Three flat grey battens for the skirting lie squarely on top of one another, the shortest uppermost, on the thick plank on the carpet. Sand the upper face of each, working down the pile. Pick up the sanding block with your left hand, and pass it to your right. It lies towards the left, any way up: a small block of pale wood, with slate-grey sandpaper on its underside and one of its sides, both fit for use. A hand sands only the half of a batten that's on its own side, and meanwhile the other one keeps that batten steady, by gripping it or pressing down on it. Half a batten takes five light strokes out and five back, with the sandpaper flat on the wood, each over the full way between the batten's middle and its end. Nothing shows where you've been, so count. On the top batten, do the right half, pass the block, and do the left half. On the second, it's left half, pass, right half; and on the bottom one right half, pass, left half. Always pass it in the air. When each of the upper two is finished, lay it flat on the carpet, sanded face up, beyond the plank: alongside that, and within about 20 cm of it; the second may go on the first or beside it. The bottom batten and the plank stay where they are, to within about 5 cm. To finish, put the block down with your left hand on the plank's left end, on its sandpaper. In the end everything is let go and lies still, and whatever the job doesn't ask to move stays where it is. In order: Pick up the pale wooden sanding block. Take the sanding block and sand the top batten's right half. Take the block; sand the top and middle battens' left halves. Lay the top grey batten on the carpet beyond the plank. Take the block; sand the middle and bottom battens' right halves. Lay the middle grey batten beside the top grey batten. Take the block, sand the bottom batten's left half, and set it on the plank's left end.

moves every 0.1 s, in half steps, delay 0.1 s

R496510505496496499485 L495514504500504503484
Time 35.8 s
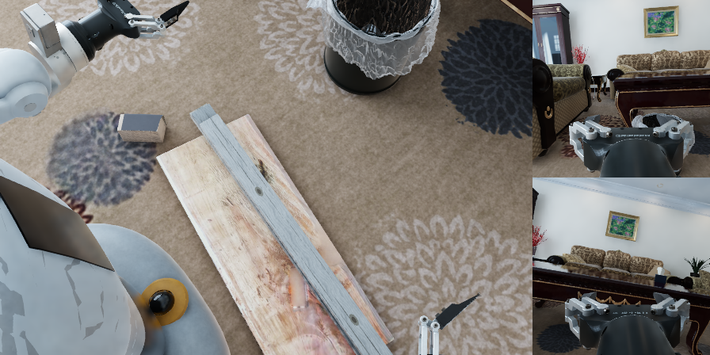C568 R575650268577492563562487422101e445655168 L465672407572506569569504427101e340652300

R491520508490490500485 L491530506500508507484
R481546518479480501489e540468450 L473566515501516516489
R473566525469472501500e556462440 L464592518501524521500
R467582530463464502500 L449620527501526528500
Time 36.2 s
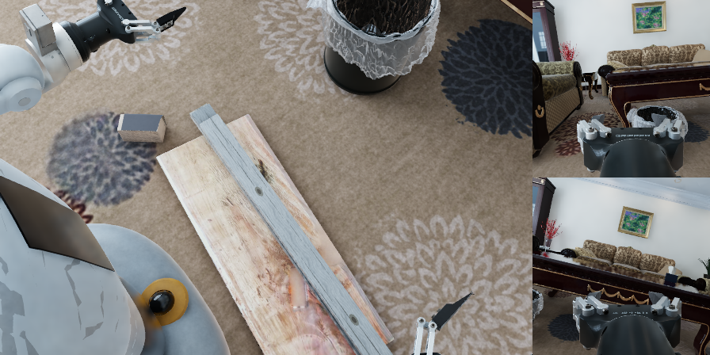C568 R572655272570499571570479431086e450651163 L463680408579511561560509421086e337649305

R467584530460462503500 L448628528501528531500
R468586529459462501500 L444630530502534534500
R467584530462462501500 L445630529502538537500
R467584533462462501500 L447622527502544544500
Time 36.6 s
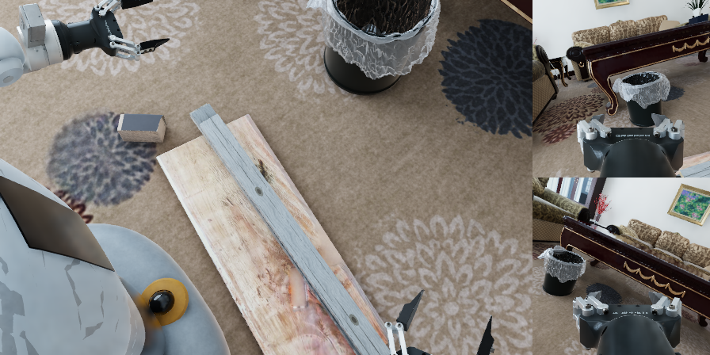C568 R564673279548522585585464462086e467645153 L454705412587528541536521409086e335642321

R467584533462462501500 L447616523501552551500
R467580533462462501500 L456588522504556554500
R467582533460462500500 L462572517504556554500
R467580533462460501500 L472548511503556552500
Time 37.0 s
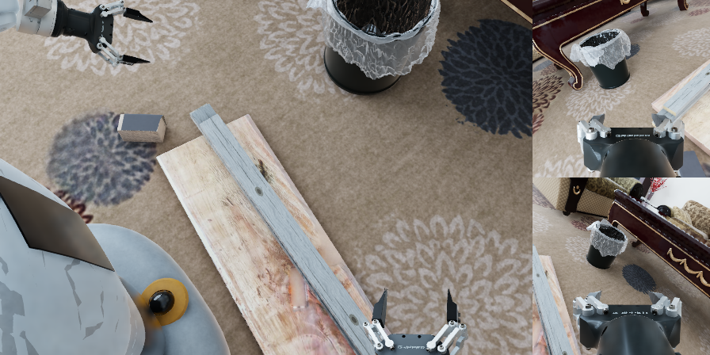C568 R557688285526544586591460493086e486641150 L446725414582555512496527404086e338634343

R466580535462460501500 L475536506503558552500
R472580534460462500500 L479526504504558551500
R471578535462462501500 L482520504502556550500
R479566531469468501500 L489514504503548542500
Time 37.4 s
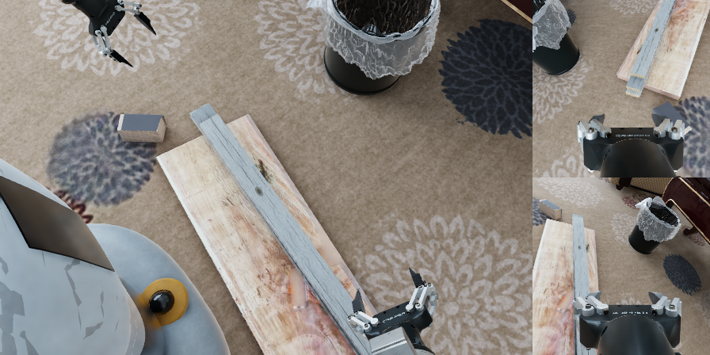C568 R547708292499571571587466536086e511642159 L439735413548585480442514420086e352627365

R483554529474474501500 L498510506502540534500
R487538520483482499500 L499510502500526523500
R492522514490490500500 L505504504502516511500
R496512505494496501500 L499502502501508506500
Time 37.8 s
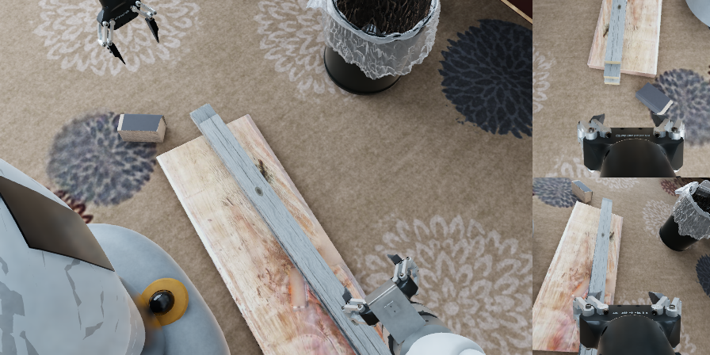C568 R543718297488581557579473555086e522648171 L437738413522593472422500438086e363634371

R500502503 Le505494506
Le501490506
hold
hold
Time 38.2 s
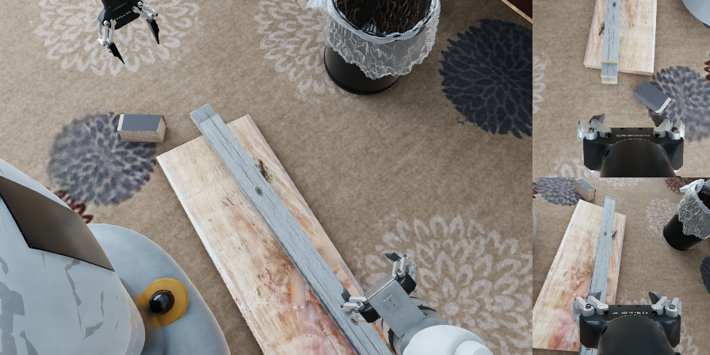C568 R543719297487582555578474557086e523648173 L436738413520594471420498440086e365633372

hold
hold
Le502474514
Le504446528
L493502500e510436533
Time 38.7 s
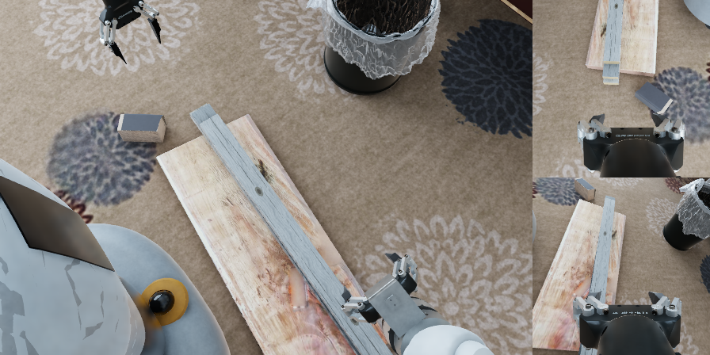C568 R543719297487582555578475557086e523648173 L437738414521594471420499440086e365631374

L492504497e515434534
L498496506e512444527
L504486518502494497500
L511480526505492494500
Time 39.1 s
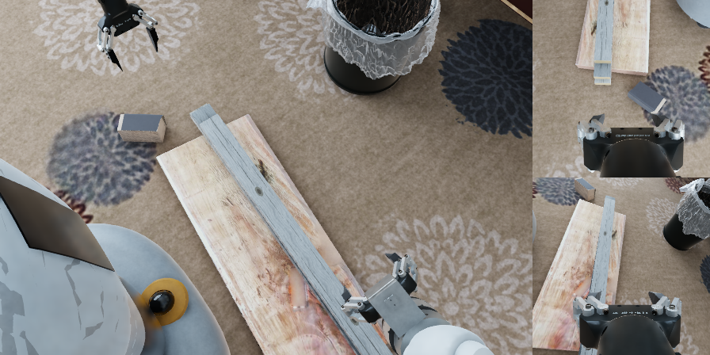C568 R543719297487582555578475557086e523648173 L435740411517594469419495442086e367623378

L510484520504494495500
L506490512
L500496503
L491504498
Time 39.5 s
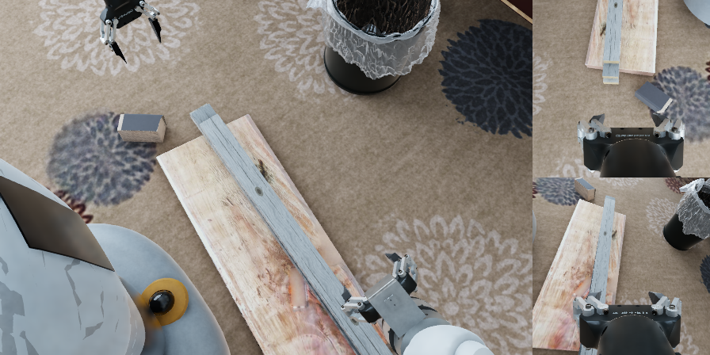C568 R543719297487582555578475557086e523648173 L437737414520594472420499440086e367620379

L492504497
hold
hold
Le510474513
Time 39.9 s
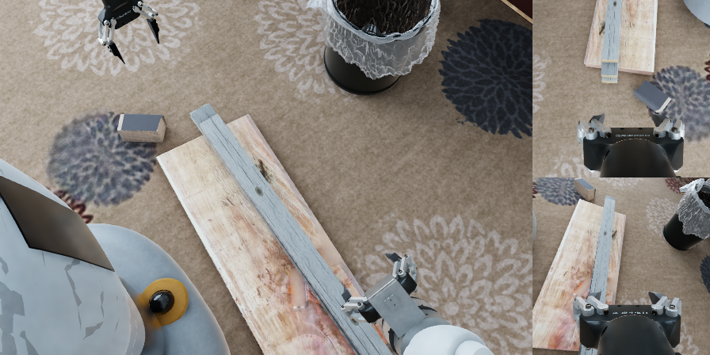C568 R543719297487582555578475557086e523648173 L436738414520594472420498439086e368619380

Le522452524
L493502500e528446526
hold
L510492510
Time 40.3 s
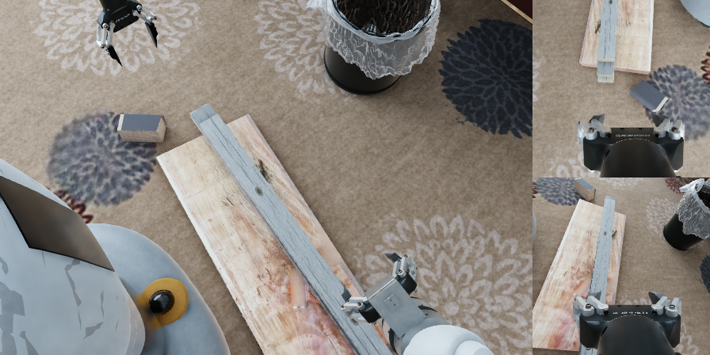C568 R543719297487582555578475557086e523648173 L435739412517594471420496441086e371613383

L519486515502496491500
L521484516503496492500
L512490511
L505496504
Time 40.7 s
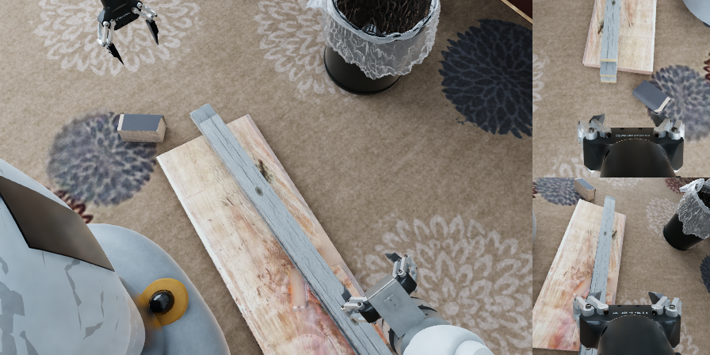C568 R543719297487582555578475557086e523648173 L436738413519594471420498440086e371612383

hold
hold
Le517478511
Le534456521
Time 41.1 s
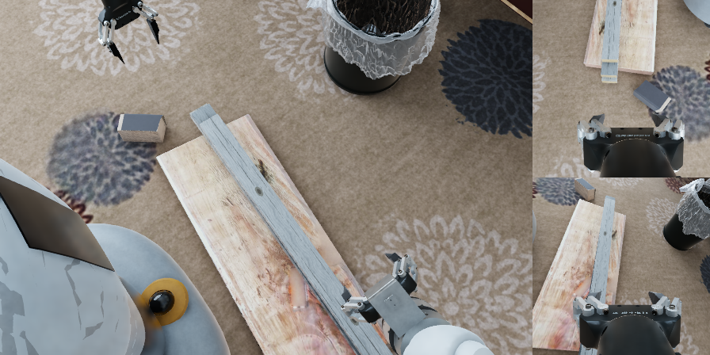C568 R543719297487582555578475557086e523648173 L437738414520594472421499439086e372611384

L493502500e545448524
L498498503e540456520
L511490508
L528484513500498493500
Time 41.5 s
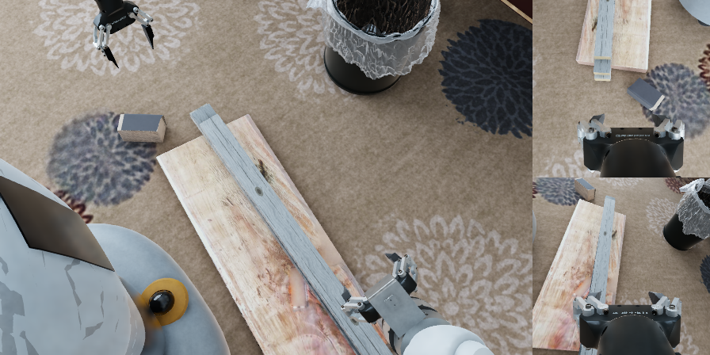C568 R543719297487582555578475557086e523648173 L432740411516594470420495441086e377604387

L538478519503496490500
L527484518503498492500
L511492508
L502496504
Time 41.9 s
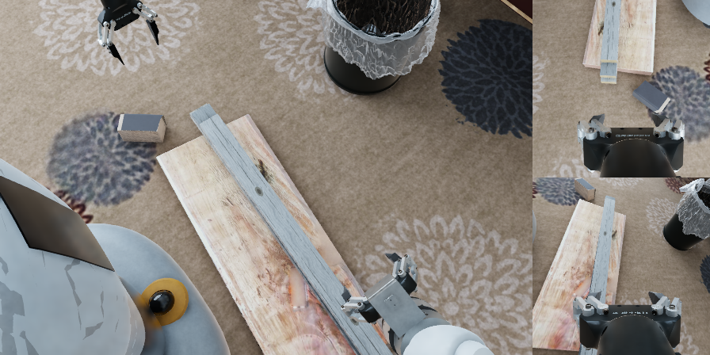C568 R543719297487582555578475557086e523648173 L436738413520594471420498440086e378603387

L502498504
hold
hold
hold
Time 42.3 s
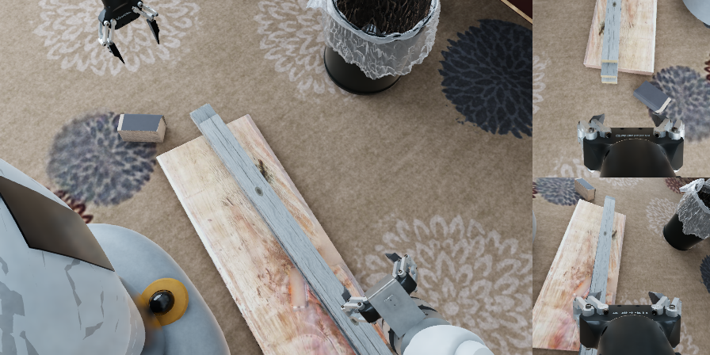C568 R543719297487582555578475557086e523648173 L436738413520594471420498440086e379602387

hold
hold
Re519478495
Re539456492
R505502496e548444494
